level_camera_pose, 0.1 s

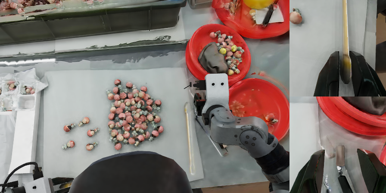R 163 636 200, -1 75 66, 100 0 1, 40. L -187 660 -25, 78 58 23, 28 0 -96, 12. Camera 675, 0 95 30, 100 0 0
R541659300499575566600500501040 L453665244578558523528500404012

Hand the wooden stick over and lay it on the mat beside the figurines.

R541660300499576565600500502032 L453665244578558523528500404030
